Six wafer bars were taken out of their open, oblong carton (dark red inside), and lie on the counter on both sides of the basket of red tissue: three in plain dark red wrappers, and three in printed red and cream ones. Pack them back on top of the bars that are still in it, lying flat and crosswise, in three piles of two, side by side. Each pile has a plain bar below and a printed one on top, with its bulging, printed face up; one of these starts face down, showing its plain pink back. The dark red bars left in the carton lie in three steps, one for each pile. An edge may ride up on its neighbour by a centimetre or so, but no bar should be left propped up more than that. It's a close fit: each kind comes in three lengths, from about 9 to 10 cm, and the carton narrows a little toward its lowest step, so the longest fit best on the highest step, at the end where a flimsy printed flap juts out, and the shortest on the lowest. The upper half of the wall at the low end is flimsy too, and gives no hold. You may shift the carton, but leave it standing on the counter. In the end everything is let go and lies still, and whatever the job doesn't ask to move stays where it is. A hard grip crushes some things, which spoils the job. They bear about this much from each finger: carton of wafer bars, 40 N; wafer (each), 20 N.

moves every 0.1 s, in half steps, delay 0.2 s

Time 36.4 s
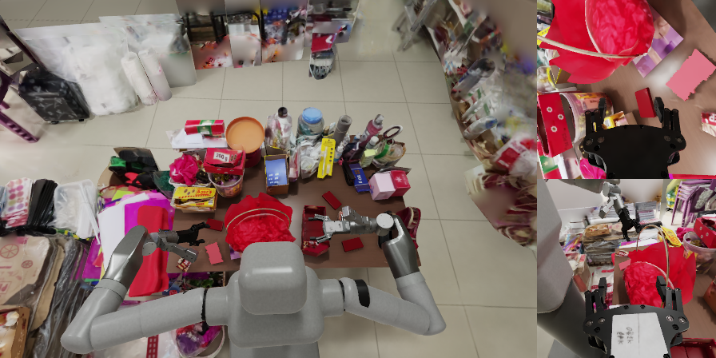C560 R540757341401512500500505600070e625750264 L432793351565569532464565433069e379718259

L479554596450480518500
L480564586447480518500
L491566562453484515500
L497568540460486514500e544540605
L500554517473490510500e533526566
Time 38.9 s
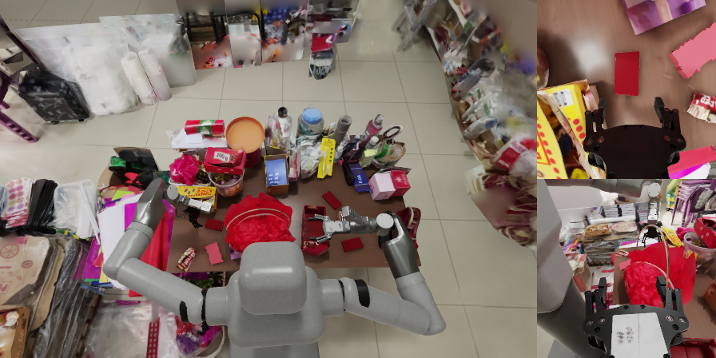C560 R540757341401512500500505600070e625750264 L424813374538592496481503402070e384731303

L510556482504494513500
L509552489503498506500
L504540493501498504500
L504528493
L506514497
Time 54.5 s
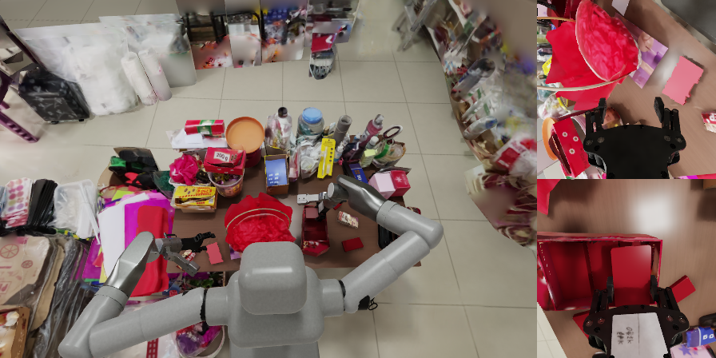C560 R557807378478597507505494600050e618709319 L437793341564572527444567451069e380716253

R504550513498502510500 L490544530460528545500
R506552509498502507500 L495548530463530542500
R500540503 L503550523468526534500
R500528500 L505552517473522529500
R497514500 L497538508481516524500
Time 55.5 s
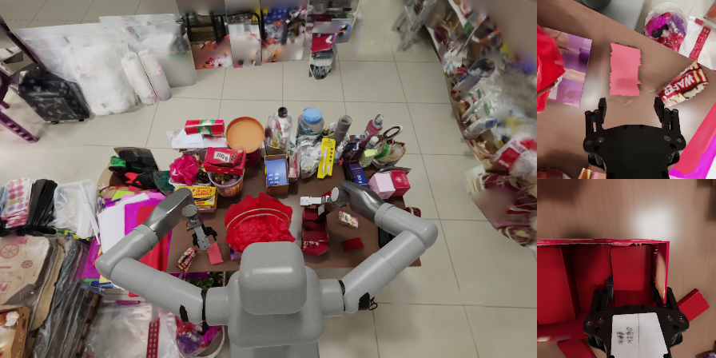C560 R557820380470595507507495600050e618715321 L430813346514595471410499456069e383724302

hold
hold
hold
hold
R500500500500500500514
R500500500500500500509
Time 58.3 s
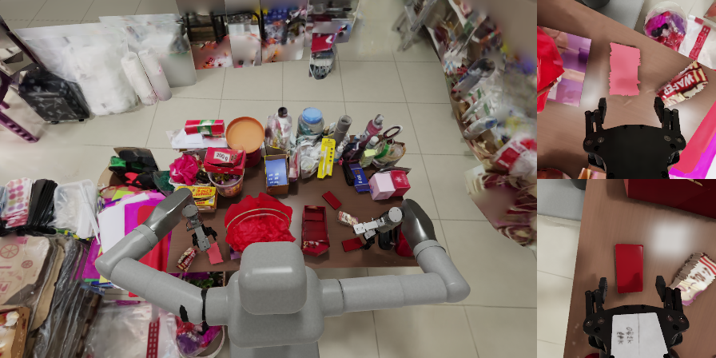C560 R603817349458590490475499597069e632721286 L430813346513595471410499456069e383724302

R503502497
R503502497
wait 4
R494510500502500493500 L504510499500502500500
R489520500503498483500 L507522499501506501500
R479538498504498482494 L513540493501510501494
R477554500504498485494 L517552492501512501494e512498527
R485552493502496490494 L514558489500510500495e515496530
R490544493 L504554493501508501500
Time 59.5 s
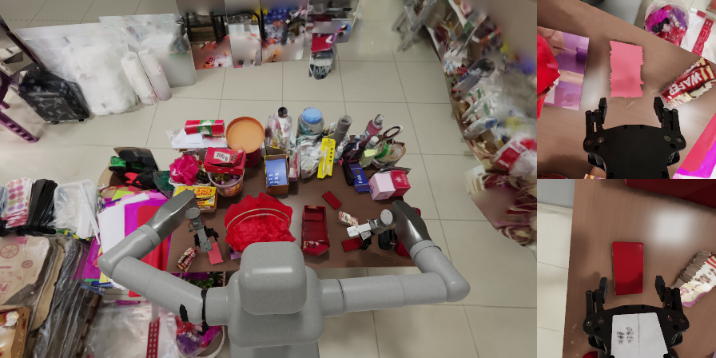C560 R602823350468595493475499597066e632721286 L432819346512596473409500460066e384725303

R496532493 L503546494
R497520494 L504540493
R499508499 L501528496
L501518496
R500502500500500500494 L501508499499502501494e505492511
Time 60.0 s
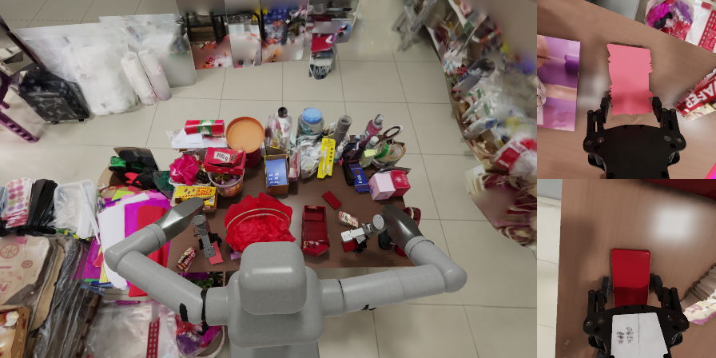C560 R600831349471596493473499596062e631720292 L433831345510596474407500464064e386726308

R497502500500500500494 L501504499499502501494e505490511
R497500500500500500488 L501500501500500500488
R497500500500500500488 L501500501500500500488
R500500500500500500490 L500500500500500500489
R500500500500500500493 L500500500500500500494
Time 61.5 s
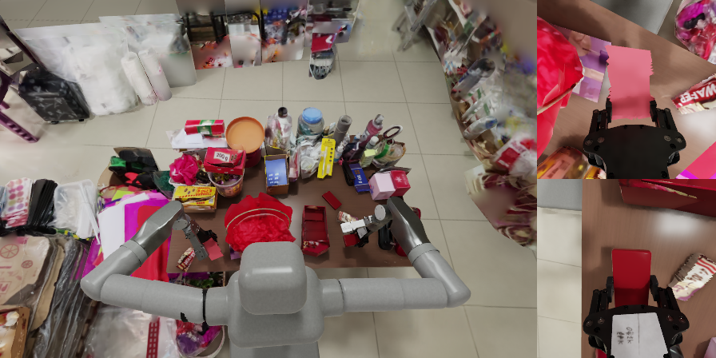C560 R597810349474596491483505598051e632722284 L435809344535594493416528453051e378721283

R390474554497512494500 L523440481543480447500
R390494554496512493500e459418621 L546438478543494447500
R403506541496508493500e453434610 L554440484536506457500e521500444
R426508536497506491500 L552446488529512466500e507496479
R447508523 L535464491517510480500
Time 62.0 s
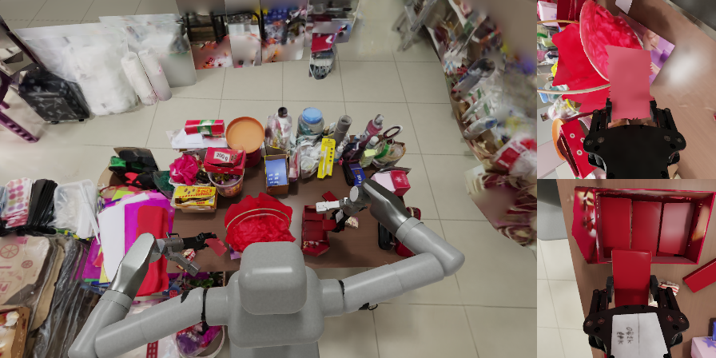C560 R570800362475597493500507600051e627710302 L442791342572562533450578462051e381725247

R466506516499502499500 L521480493510506487500
R484504510 L511490497506504494500
R496500504e501512501
Re506512497
hold
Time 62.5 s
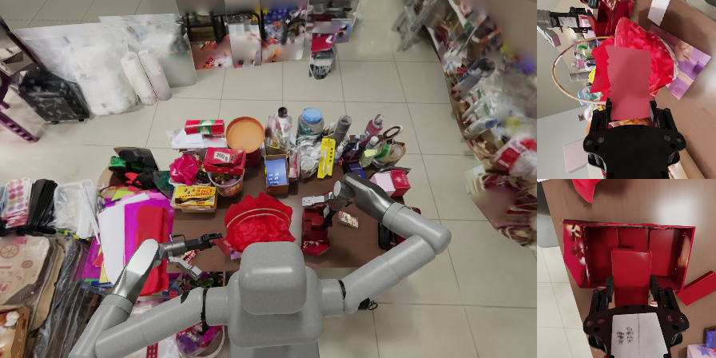C560 R561801366478597492503509600051e621706314 L449784340582546535460588476051e382725245

hold
hold
R494506503500500497500
R489514503
R482520501496500496500
R482522501494500494500
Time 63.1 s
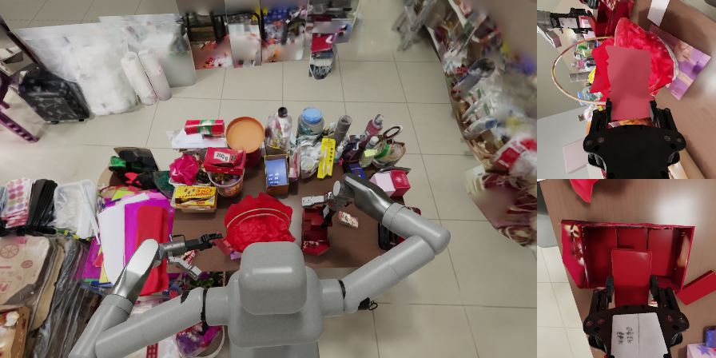C560 R560802367478597492503509600051e620707315 L449784340582546534460588476051e382725245

R480518503e488520522
R480512500e496524513
R484510498
R492508500
R494510500500500503500
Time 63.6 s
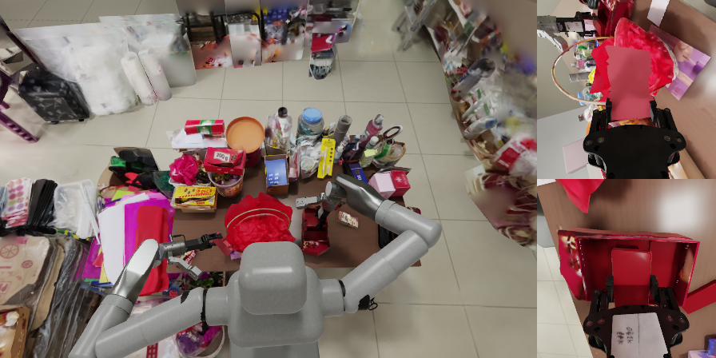C560 R556806367481598490504511599051e618710320 L449784340582546534460588476051e382725245

R497512500500500506500
R500522500498500507500
R501532501500500508500
R501538499498502507500
R503538497499502504500
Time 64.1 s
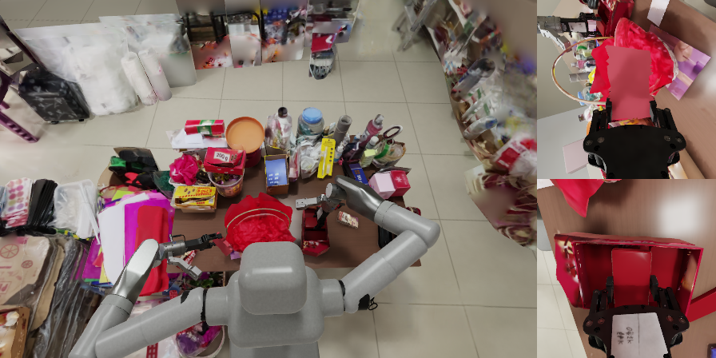C560 R555810367477597490502511599051e618712321 L449784340582546534460588476051e382725245

R503530497
R500522497
R499510499
R499504499
hold
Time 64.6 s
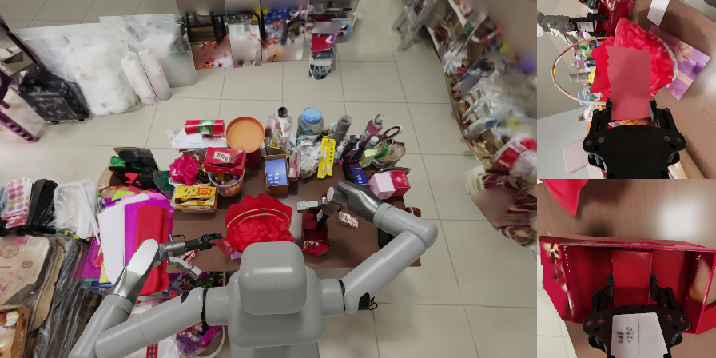C560 R555816367474596490503511599051e618715321 L449784340582546534460588476051e382725245

hold
R499502499500500500514
R500500500500500500507
hold
hold
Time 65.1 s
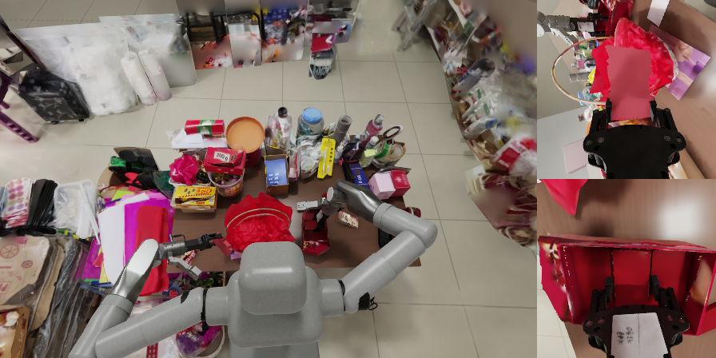C560 R555817367474596490503511599057e618715321 L449784340582546534460588476051e382725245

hold
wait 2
R499480499500500506500 L511488500506504494500
R500462497500500511500 L521478499511508489500
R500424492504502527500 L548458495524518479500
R500394483504504541500 L571440495533528471500
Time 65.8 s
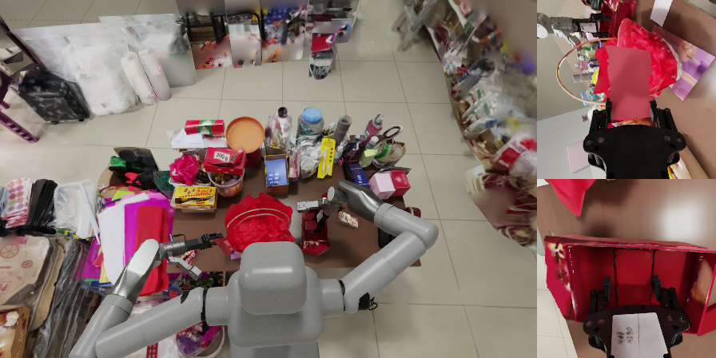C560 R555815366472595489502512599058e619715318 L450782340583543534462590480051e382725246

R505388473505506551512 L582430495537534469500e476488573
R508396468506506555512 L583428497539536471500e475476597
R509408458505506559508 L591436493541536474500
R509414455505506559500 L593442493546534478500
R502420453503506558500 L598448491550530482500
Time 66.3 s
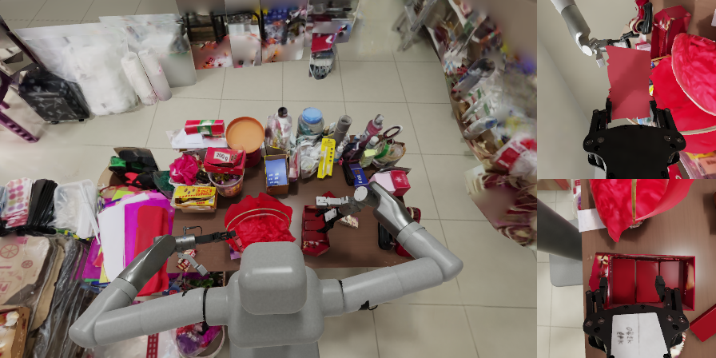C560 R554790359435576491499510599068e630718296 L469764340598511519486597519051e378724261

R495422452502506559500 L600452494554524484500
R480424447502506559500 L602462493557518487500
R467424449502506557500 L602468493561514491500
R457434453501502547500 L599478496564508494500e524516585
R454446461499502537500e495522469 L598484497565502495500e527524577
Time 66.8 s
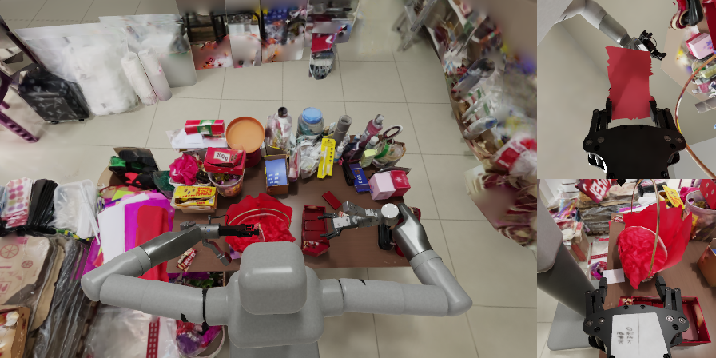C560 R551767346405530497498506600069e632725275 L493751340600492499506575566051e379720289

R462464475500502525500e496520479 L595492500562494495500
R473474487501502516500 L593496498561492497500
R487486496501500507500 L578502497552490499500
R497494497 L565504498545490498500
L544502496528494498500
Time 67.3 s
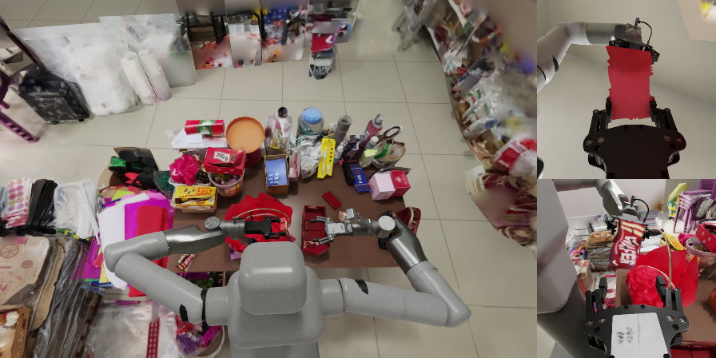C560 R542757339400506498498505600069e632728269 L517749341600492499503525597051e386724307

L530502496516498499500
L514500497507498499500
L504500499
hold
hold
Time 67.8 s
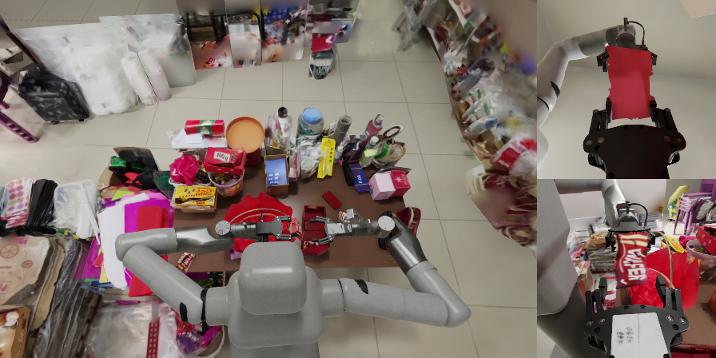C560 R542756339400505498498505600069e632728269 L525750341600492503498505600051e390725315

hold
R490500501 L501500499500502500507
R479500501
R462500498501498499495
R452500496503498500495
R453500495501498501494
R460502494
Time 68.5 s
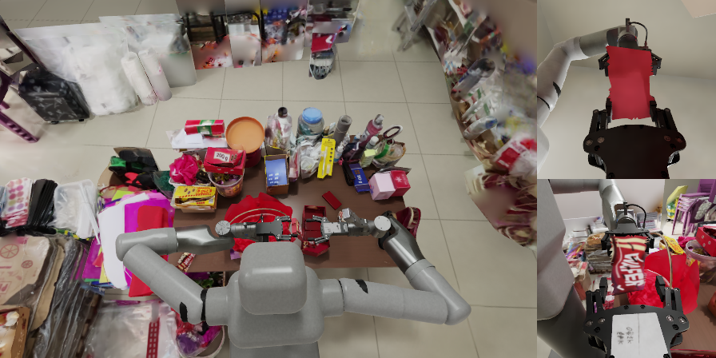C560 R537756340400505499499504600067e632727271 L525750341600491502499505600051e390725315

R472502494
R482502496
R492502497499498499495
R496502496499498499495
R497500497500498500494
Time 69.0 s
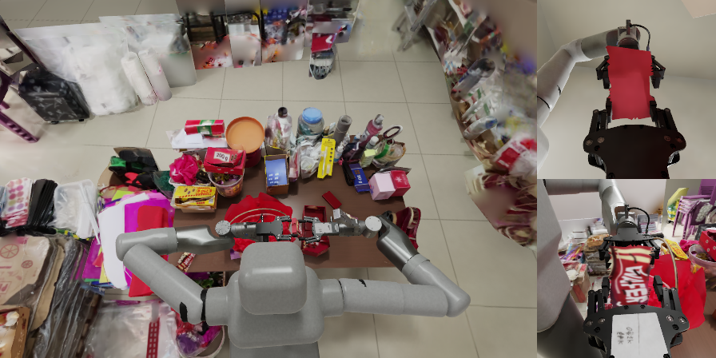C560 R530756340400504498498504600061e632725276 L525750341600491502499505600051e390725315

R497500497500498500494
R499500499500500500494
R499500499500500500494
R499500499500500500494
R500500500500500500494
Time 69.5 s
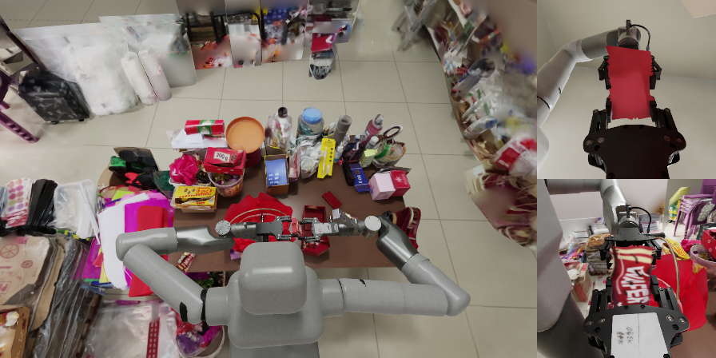C560 R530756339400505497498504600051e632725276 L525750341600491502499505600051e390725315

R500500500500500500494
R500500500500500500495
R500500500500500500507
hold
hold
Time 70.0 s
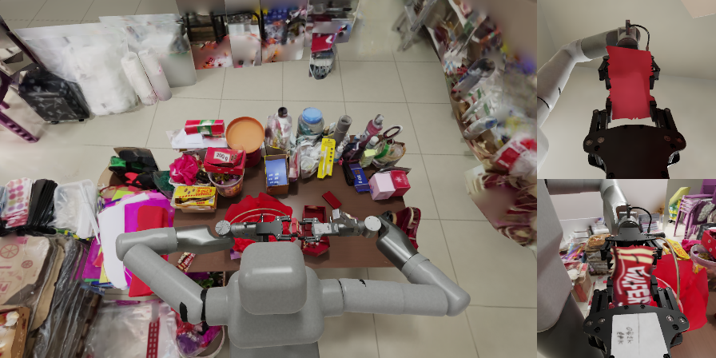C560 R530756339400504497498504600050e632725276 L525750341600491502499505600051e390725315

hold
hold
R500500500500500500505 L500500500500500500520
L500500500500500500520
L500502500500500500514
hold
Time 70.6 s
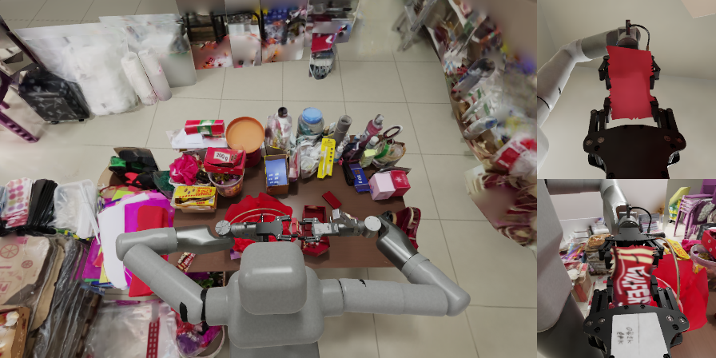C560 R530756339400504497498504600050e632725276 L525750341600491502499505600061e390725315

hold
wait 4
R517508503500500494500 L482502498497500500500
R532516505500500489500 L463504497
R566532522502502476500 L432510493477502491500
R589548534500504466500 L411512486461506482500
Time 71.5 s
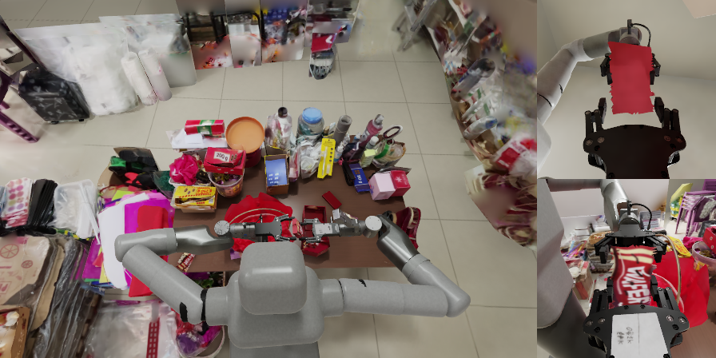C560 R532758339400508497497504600050e632725275 L523750340600491501500505600069e389726313

R591552556502506459500 L420524486447506479500
R584554566502504453500 L439526484438506477500
R565552579504502449500 L437536484435502479500
R550550586502502448500 L427544488432496482500e478522437
R534548590501502446500 L418548496432490485500e477512425
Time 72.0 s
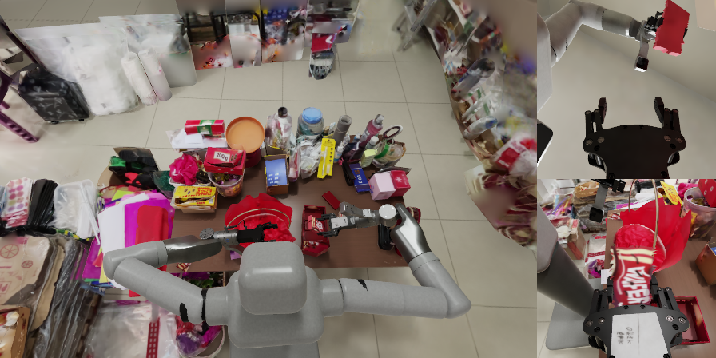C560 R552772350409542499501505600050e632725277 L505753336596474501511545589069e383728301

R526548592502502445500 L414548497435486488500
R517558584504500446500 L411550500437484489500
R515566575501500446500 L409550502437484489500
R509572550498500455500 L411552503438482491500
R504570530499498462500 L411550503438482493500
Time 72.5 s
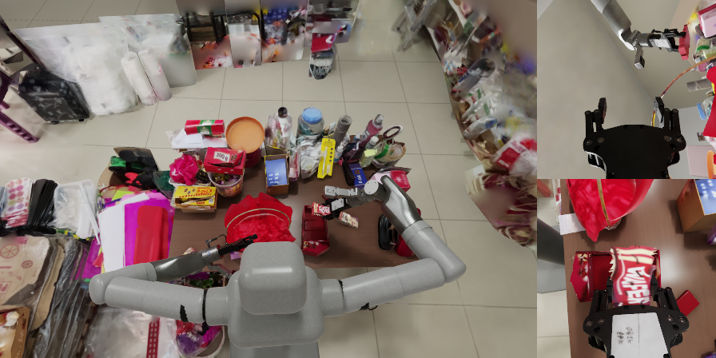C560 R561787372440580502506502600050e629714298 L484764335591469528514586550069e378729284

R501554510498498475500 L424542502446484494500
R499536501499500484500 L433536503456486495500
R501518501499500493500 L455526502469490497500
R499508496 L469516502480492500500
L486506500492496500500
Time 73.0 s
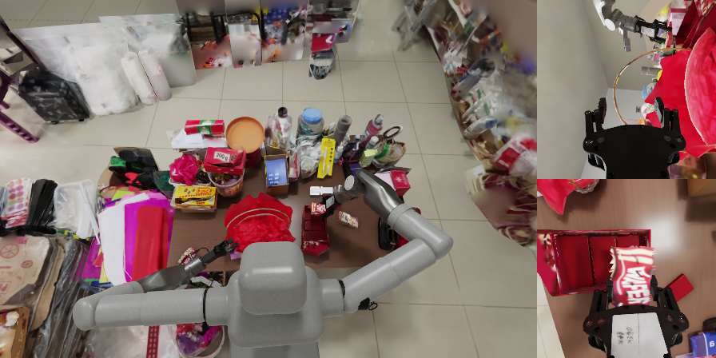C560 R562799379462593502506500600050e623709312 L466775335584482551517598507069e377723269

L494500500
hold
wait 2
R494508500500500497500 L487506501490498498500
R490516498499500493500 L476512501483494497500
R483524497499500490500 L449526502466488497500
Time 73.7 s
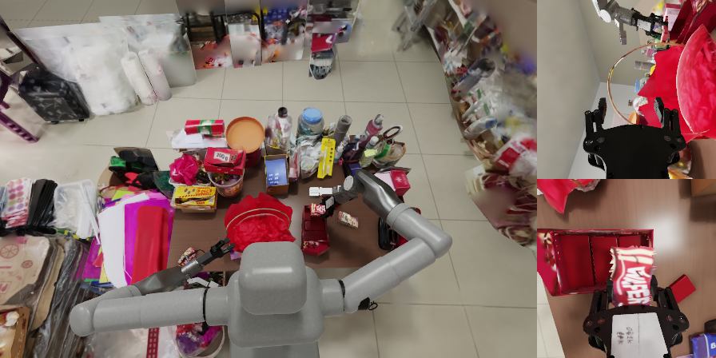C560 R561800379463593501506501600050e622709313 L463777335583486554517599500069e377721264

R479526498499500490500 L429540502449484494500
R477520497 L417544500446480491500
R479512498e494514511 L414546497446478491500
R486508500e500516506 L414548495445476489500
R490506498 L415546493445476487500e510462485
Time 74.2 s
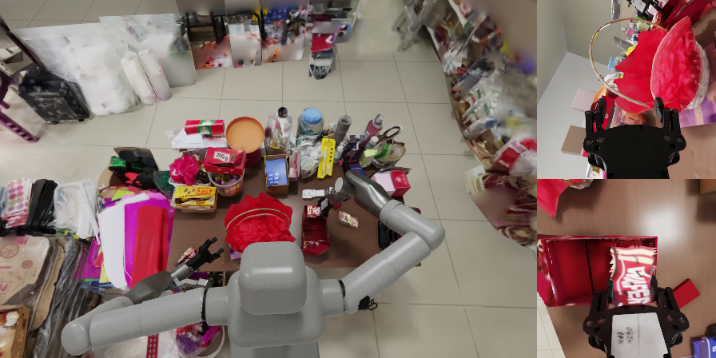C560 R558805379469595501506501600050e619709318 L448785336575504566526590465069e379716255

R497508500500500503500 L417548489446474485500e507462499
R499510501501500507500 L420552483448474484500
R500522508501500510500 L423550478449470482500
R504532516501502510500 L423550478449468482500
R504538513500502508500 L425548475451466481500
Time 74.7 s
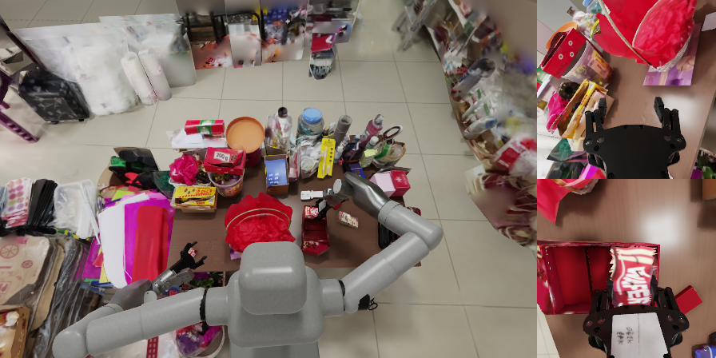C560 R556808379466594501505501600050e619712319 L426798333560529575551558436069e381707251

R501538510500500506500 L430548474455464480500
R500530506 L434548469455462480500
R499520501 L435548468455462480500e500478523
R499508501 L447540471465466481500e500484523
Re494488506 L457536473472472485500
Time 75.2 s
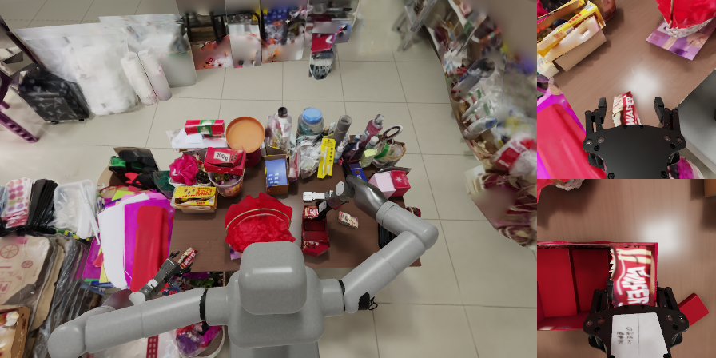C560 R556816381461592501506501600050e618716321 L409810328544550575578520441069e382702252

Re494486506 L473526481480480491500
L483514491489488494500
L494506497496496496500
hold
hold
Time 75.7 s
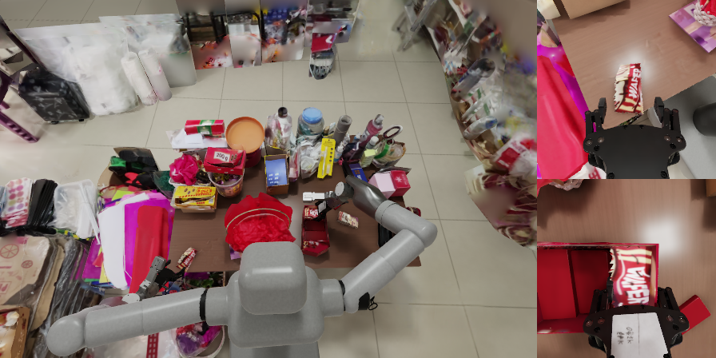C560 R556817381461592501506501600050e617715322 L399818322533563571591498459069e382700255

hold
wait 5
R500500500499500501514
R499500499499500501509
R499500499500500500505
hold
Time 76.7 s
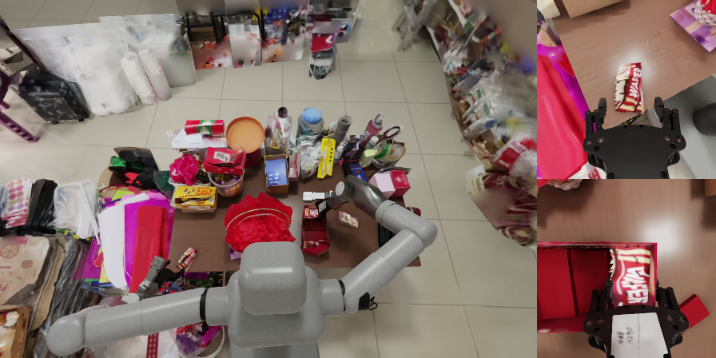C560 R556817381461592501506501600053e617715322 L399818322534563570591497459069e382700255

hold
hold
R503484500500504500500
R504466501501508501500
R517434514503522506500
R529412527503534509500
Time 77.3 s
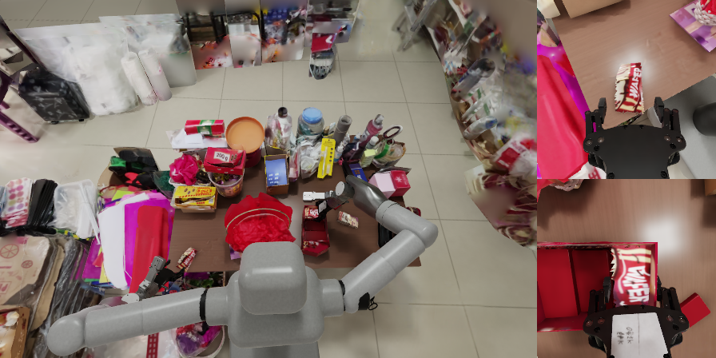C560 R556815381461592502508501600059e618714321 L399818322534563570591497459069e382700255

R550428546506544509511
R563452553507550510511
R573484555505554511507
R576500558505554511500
R573534549503552509500
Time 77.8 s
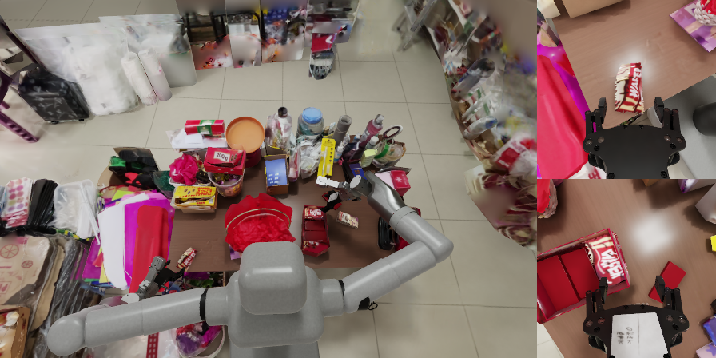C560 R567801390458589519542500591068e624713310 L399818322534563570591497459069e382700255

R569556545503550509500
R551570529501540507500
R539574520501532504500e490504524
R520558509500518503500e487494527
R516540502499508499500
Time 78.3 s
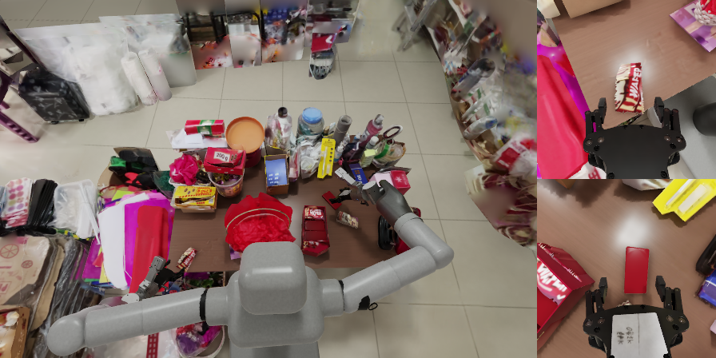C560 R583811402463584540576502565069e626718308 L399818322534563570591497459069e382700255

R507516504
R503508500
hold
hold
hold
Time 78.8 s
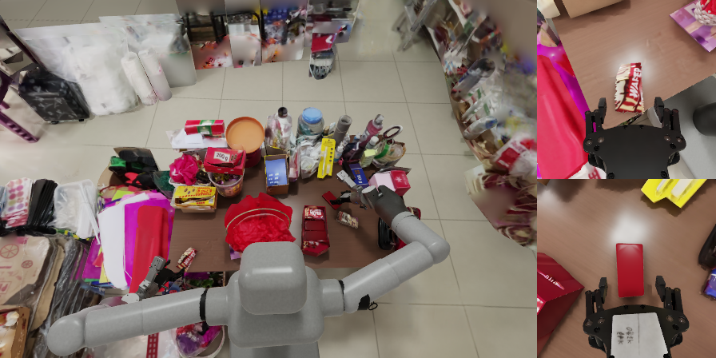C560 R585817403465584542580503560069e624718312 L399818322534563570591497459069e382700255

R494510506
R490520513
R488540514500500500494
R488554514500500500494e471508548
R493554507499500499495e471506545
R500546503
R501530501
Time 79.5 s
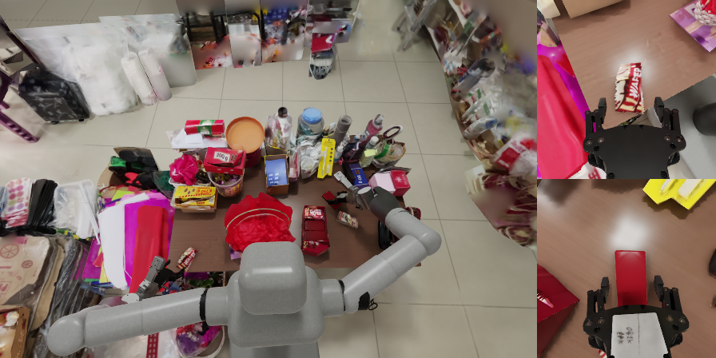C560 R582825407465583543580503559064e620719318 L399818322534563570591497459069e382700255

R500522500
R500510500500500500494
R500504500500500500494
R500500500500500500488
R500500500500500500488
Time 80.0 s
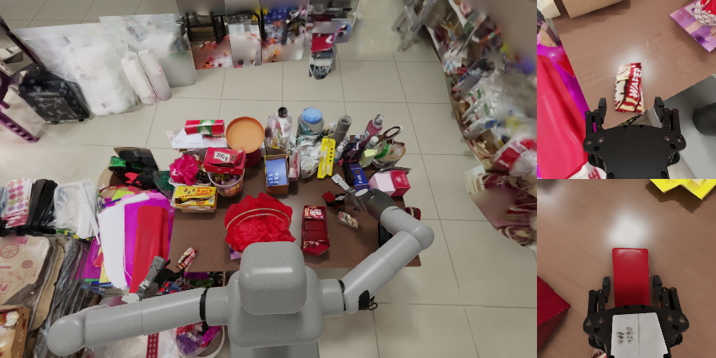C560 R582831407466584542580503560059e617721322 L399818322534563570591497459069e382700255

R499498501500500500490
R499498501500500500494
R500500500500500500494
R500500500500500500494
R500480500499496501504
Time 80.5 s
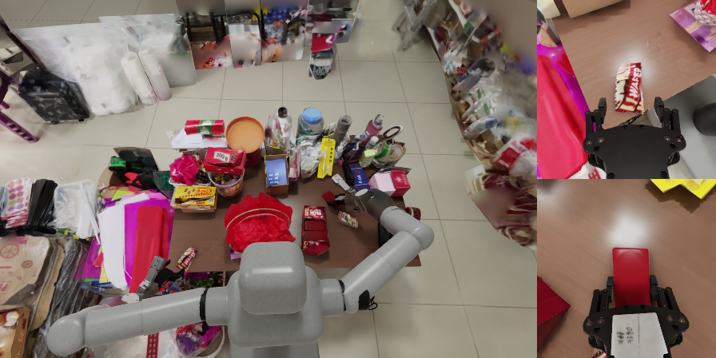C560 R582831407466584542580503560050e617721322 L399818322534563570591497459069e382700255

R499462499497492500500
R499422496496480501500e507456487
R495394486491470503500e509446480
R495382480490462504500
R486386469489456505500
R481416443489456503500
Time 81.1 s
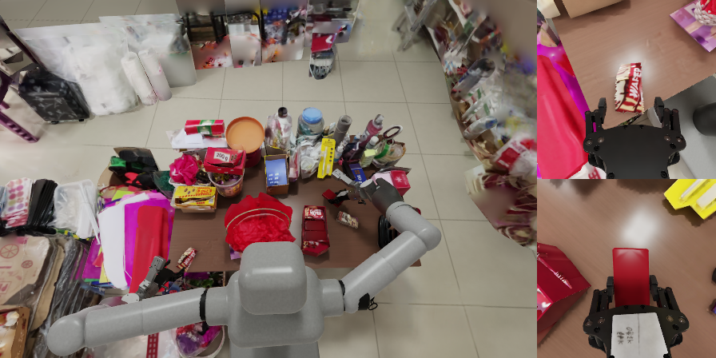C560 R580816403457586528567509573050e619714320 L399818322534563570591497459069e382700255

R467440423489456503500e514488475
R456468398486456505500e523504466
R449480393489460508500
R448494383489462505500
R449500382489464505500
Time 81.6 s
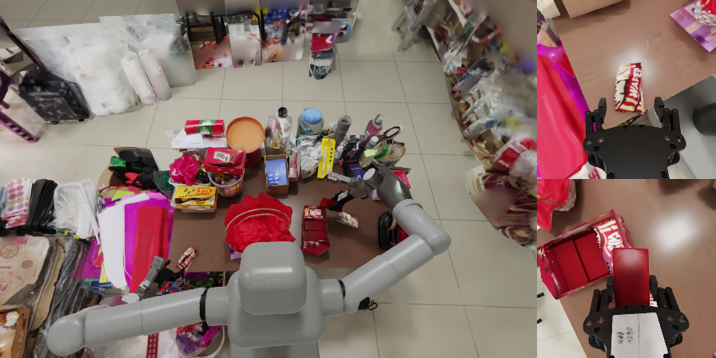C560 R572800383448586498532522592050e621708315 L399818322534563570591497459069e382700255

R455504396490470504500
R462506412491474503500
R475504440494482503500e509514486
R485504462497490503500e510514487
R492502483
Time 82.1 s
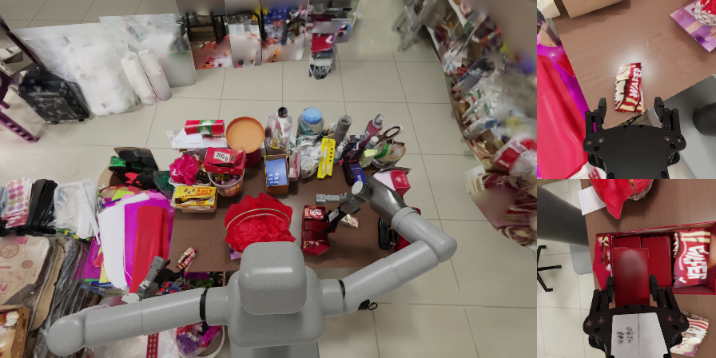C560 R561800358450583476505531595050e624708310 L399818322534563570591497459069e382700255

R499502493
hold
hold
R497508500494500497500
R491512503490500496500
R484518501485500493500
